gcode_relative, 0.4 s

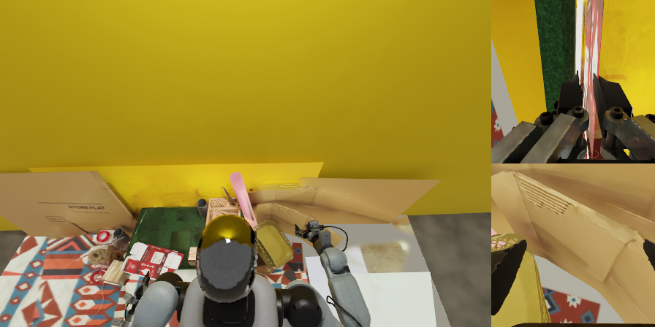R 421 -324 174, 79 23 -57, 28 -96 0, 92. L 159 483 8, 100 -4 0, 0 0 100, 11. Camera -101 -47 1322, 62 4 -79, 6 -100 0

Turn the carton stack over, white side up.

T2 G91 G1 X1.8 Y-0.6 Z15.5 A1.3 B0.1 C-0.4 S0.0
